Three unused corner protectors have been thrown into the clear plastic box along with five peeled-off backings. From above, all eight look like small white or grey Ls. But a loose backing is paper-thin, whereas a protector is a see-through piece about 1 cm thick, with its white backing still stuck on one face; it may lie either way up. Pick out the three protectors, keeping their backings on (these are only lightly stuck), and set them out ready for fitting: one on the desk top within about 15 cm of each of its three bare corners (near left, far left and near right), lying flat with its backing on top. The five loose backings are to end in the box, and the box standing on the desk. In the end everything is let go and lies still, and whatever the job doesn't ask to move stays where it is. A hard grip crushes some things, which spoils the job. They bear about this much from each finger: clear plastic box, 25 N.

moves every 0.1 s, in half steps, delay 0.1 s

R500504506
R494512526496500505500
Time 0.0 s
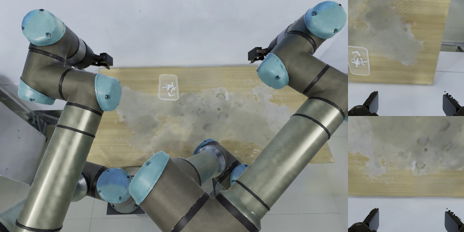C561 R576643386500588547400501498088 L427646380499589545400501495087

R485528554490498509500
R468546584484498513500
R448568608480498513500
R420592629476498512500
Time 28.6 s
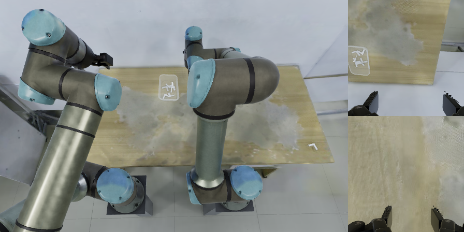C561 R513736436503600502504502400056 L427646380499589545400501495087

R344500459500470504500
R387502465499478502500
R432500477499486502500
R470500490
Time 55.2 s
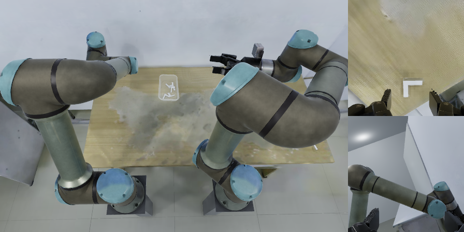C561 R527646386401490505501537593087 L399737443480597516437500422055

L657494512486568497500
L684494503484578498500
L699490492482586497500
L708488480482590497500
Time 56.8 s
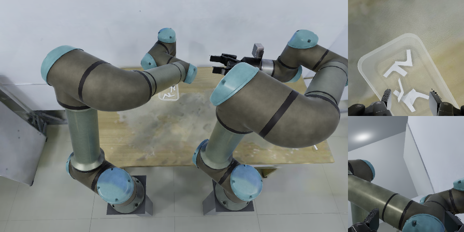C561 R527646386401490505501537593087 L489732428500600500415500552055

hold
L504510501500500500474
L506520502500500500474
L507530503500500500475
L508532501499500502491
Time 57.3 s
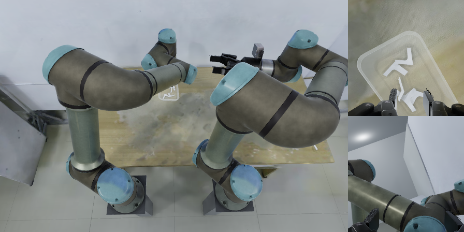C561 R527646386401490505501537593087 L490734428500600500415500552035

L504530500
L503528499
L501526498
L501524498
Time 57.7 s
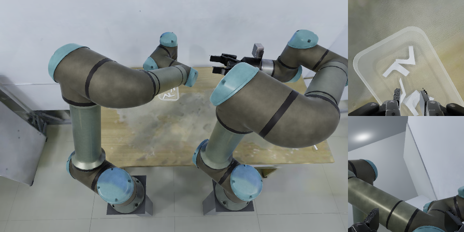C561 R527646386401490505501537593087 L491738428500600500415500552030

L495516502
L489510506
L484504509
L484504509
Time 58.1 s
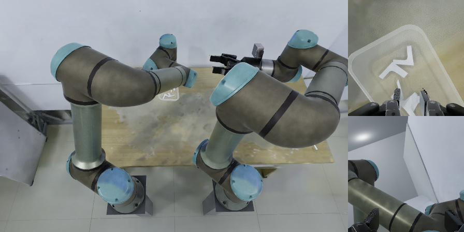C561 R527646386401490505501537593087 L489740429500600500415500552030

L484504509
L484504509
L489502506
L497494501500504500500
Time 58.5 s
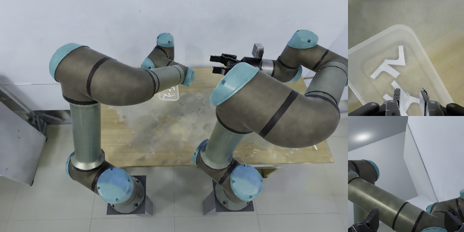C561 R527646386401490505501537593087 L487740431500600500415500552030

L503484497500508500500
L504482495500522500500
L506486496500532500500
L506492496500540500500
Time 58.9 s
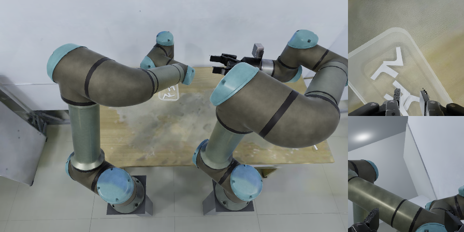C561 R527646386401490505501537593087 L487738430500600500419500559030

L507494494500540500500
L505494493500540500526
L505496493500540500526
L502496494498540499525
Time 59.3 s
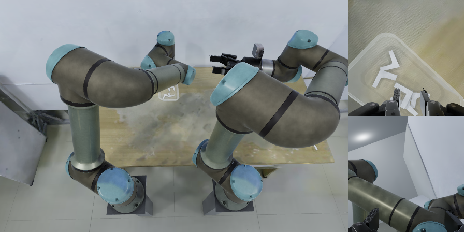C561 R527646386401490505501537593087 L488737430500600500437500577037

L505498493498540499512
L504496495500538500500
L504496495500538500500
L504496495500540500500
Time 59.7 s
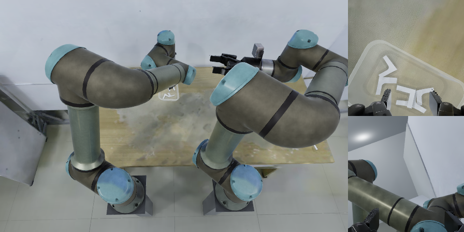C561 R527646386401490505501537593087 L488736429500600500458500591056

L505496493500540500500
L503496497500526500500
L501500496500510500500
hold
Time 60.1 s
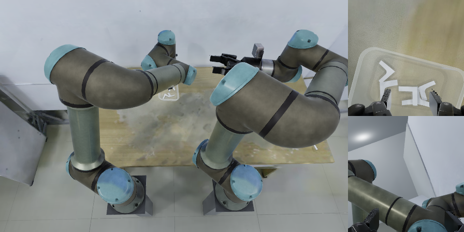C561 R527646386401490505501537593087 L489735428500600500477500597056

hold
hold
hold
L499512497506496502491
L497524497509494506491
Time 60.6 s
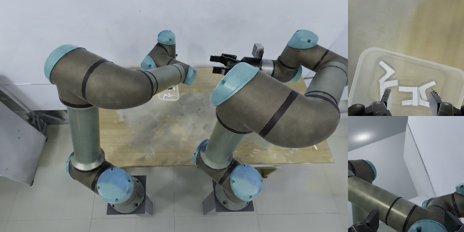C561 R527646386401490505501537593087 L489736428500600500477500597056

L495530496512492507492
L495530496510492508500
L497524497507494505500
L498514499
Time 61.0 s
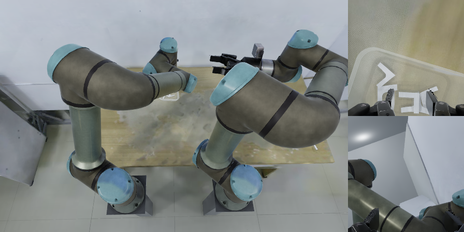C561 R527646386401490505501537593087 L488740427496600507473493596047

L500508500
L498508499
L498510499
L498508499
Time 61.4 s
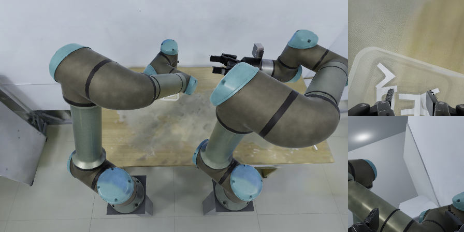C561 R527646386401490505501537593087 L488742427496600508472492596047

L500510500
L500508500
L498510499
L498508499
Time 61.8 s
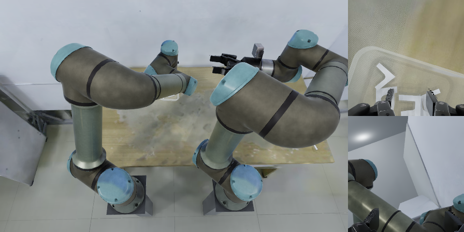C561 R527646386401490505501537593087 L488743427496600507472492596047

L498510499
L499508502
L497508501
L497508501
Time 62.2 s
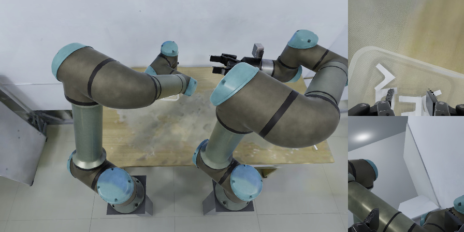C561 R527646386401490505501537593087 L488744427496600507472492596047

L499506502
L500504500
L498502499498500499460
L498502499498500499460
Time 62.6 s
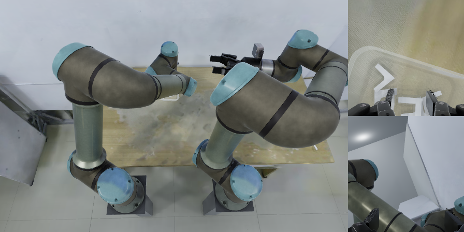C561 R527646386401490505501537593087 L488745427496600507472492596047

L500502500500500500460
L500502500499500502468
L500502500500500500468
L498502499498500499468
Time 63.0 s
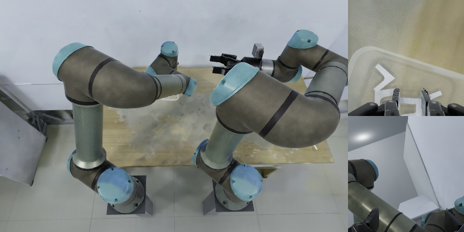C561 R527646386401490505501537593087 L488745428496600507472492596032

hold
hold
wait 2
L501492498
L501484498
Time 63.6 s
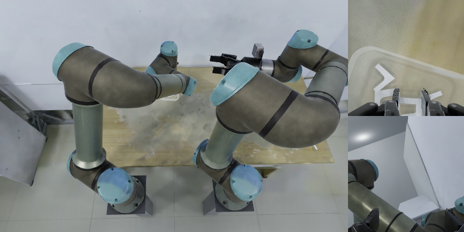C561 R527646386401490505501537593087 L488745427496600507472492596032

L501474498
L501468503
L501466503
L503464503
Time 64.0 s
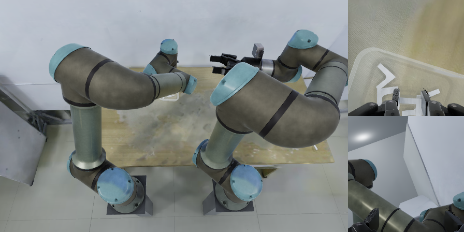C561 R527646386401490505501537593087 L488741427496600506472493596032

L501464503
L501464503
L501466503
L501466503
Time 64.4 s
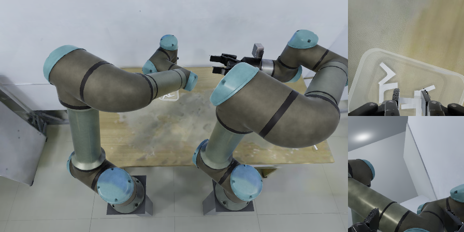C561 R527646386401490505501537593087 L488735427496600506472493596032

L501476503
L502486501
L501496503
L501496503
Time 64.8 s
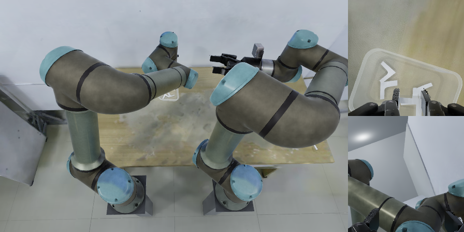C561 R527646386401490505501537593087 L488732427496600506472493596032

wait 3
L478496495500498500490
L416496477497490501490
L332496445493480501490
L261498402488470502490
L225502353487462499490
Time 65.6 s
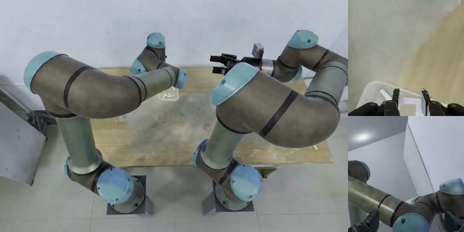C561 R527646386401490505501537593087 L468732421495600503464495593032

L322502392492474499490
L327508361490472498490
L323518319488466497490
L346516337490470498490
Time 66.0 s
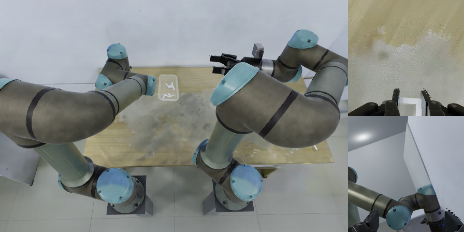C561 R527646386401490505501537593087 L431732397496600496447501585032

L384520333491472496490
L399528313489470496490
L389536261490462494490
L437532315493470495490
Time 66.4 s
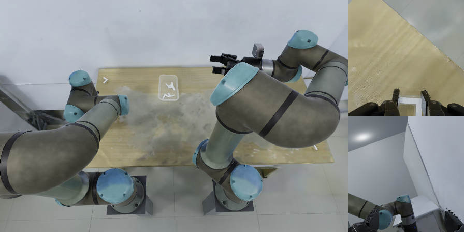C561 R527646386401490505501537593087 L406737361500599488430508571032

L470522382495482496490
L490510449497492497490
L499502487
hold
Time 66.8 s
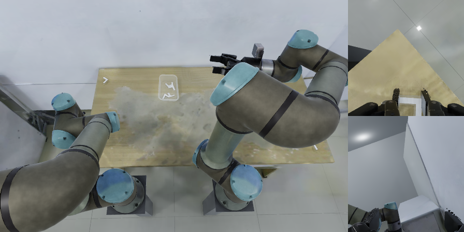C561 R527646386401490505501537593087 L399740341503599486423511563032

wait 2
L501506498
L501508498
L501510498
L501508498
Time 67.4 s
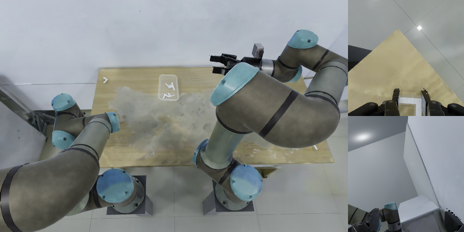C561 R527646386401490505501537593087 L400741341504599486423512563032

L501508498
L500508500
L500506500
L500506500
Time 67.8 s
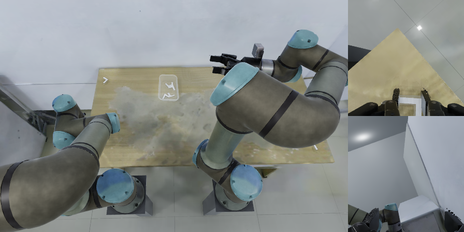C561 R527646386401490505501537593087 L400742341504599486423512563032

L501506498
L501506498
L501506498
L501506498
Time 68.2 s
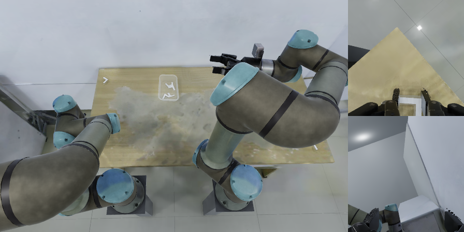C561 R527646386401490505501537593087 L400743341504599486423512563032

L501508498
L501506498
L500506500
L500506500
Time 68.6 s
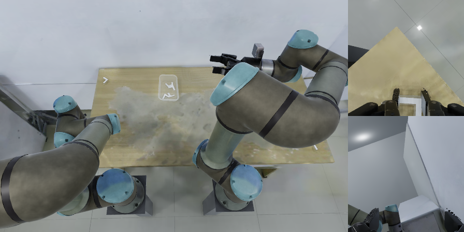C561 R527646386401490505501537593087 L400744341504599486423512563032

L501504498
hold
hold
hold
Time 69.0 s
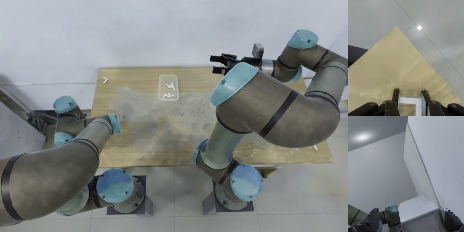C561 R527646386401490505501537593087 L400744341504599486423512563032

hold
L500502500500500500524
L500500500500500500524
L500500500500500500524
L500500500500500500517
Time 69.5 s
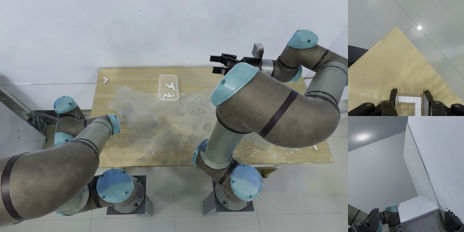C561 R527646386401490505501537593087 L400744341504599486423512563045

L500500500500500500505
hold
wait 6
L499490502
L499480504
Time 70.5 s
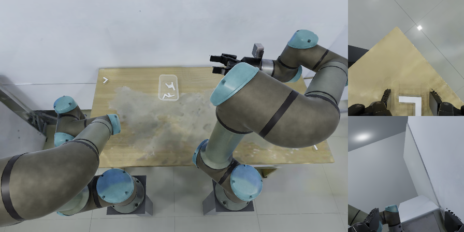C561 R527646386401490505501537593087 L400744341504599486423512563056

L499470504
L499470502
L499468502
L499470502
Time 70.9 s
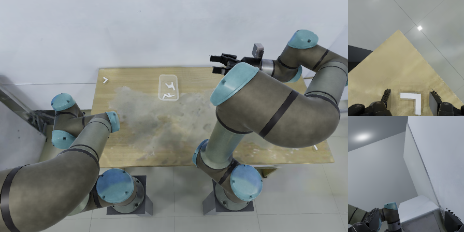C561 R527646386401490505501537593087 L400740341504599486423512563056

L499468502
L499468502
L499468504
L499470502
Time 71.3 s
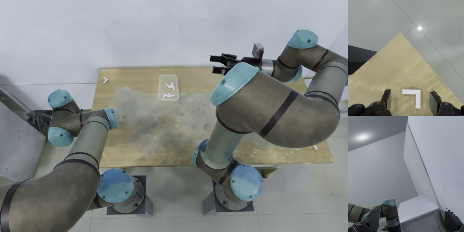C561 R527646386401490505501537593087 L400734341504599486423512563056

L499480502
L499490502
hold
hold
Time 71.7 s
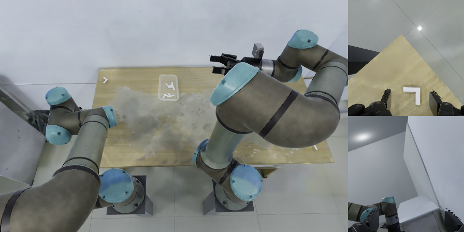C561 R527646386401490505501537593087 L399731341504599486423512563056

hold
hold
hold
hold
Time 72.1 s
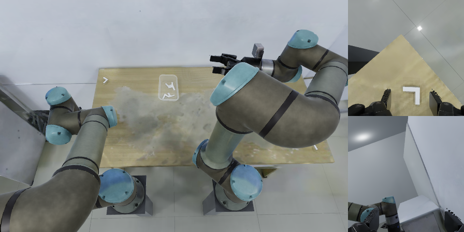C561 R527646386401490505501537593087 L399731341504599486423512563056

hold
hold
hold
hold
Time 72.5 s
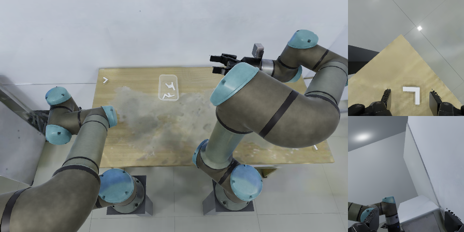C561 R527646386401490505501537593087 L399731341504599486423512563056

hold
hold
hold
hold
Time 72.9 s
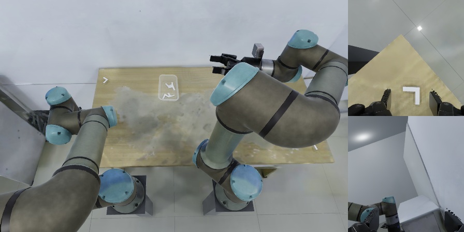C561 R527646386401490505501537593087 L399731341504599486423512563056

done
